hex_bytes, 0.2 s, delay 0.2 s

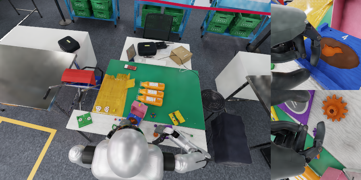R 250 1288 339, -2 100 1, -83 -2 56, 35, tips 16 99 123, 8 134 140, -4 97 79, -24 102 82, -45 98 76. L -18 1254 407, 41 90 17, -43 35 -83, 8, tips 8 -112 105, -3 -122 138, -11 -95 78, -31 -98 78, -52 -94 71. Camera 1341, 2 84 54, 100 -3 0

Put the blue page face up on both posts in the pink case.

800800800800800800A208008008008008008008008008008008008008008008007EE7C8847800800800FFF800800800800800800800800800800800800800800800
